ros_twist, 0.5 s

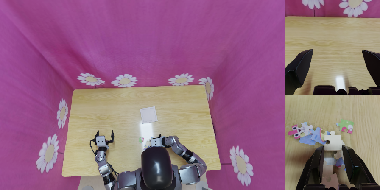R 183 -3 30, 6 70 -71, 100 1 9, 28. L 271 278 99, 94 -9 -31, -9 -100 2, 82. Camera 53 55 1151, 39 -3 -92, -9 -100 -1

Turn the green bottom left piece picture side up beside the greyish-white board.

right_twist: {linear: {x: 0.045, y: -0.033, z: 0.031}, angular: {x: -0.53, y: -0.39, z: 0.33}}
right_gripper: {position: 0.016}
left_twist: {linear: {x: 0.000, y: 0.000, z: 0.000}, angular: {x: 0.00, y: 0.00, z: 0.00}}
left_gripper: {position: 0.082}
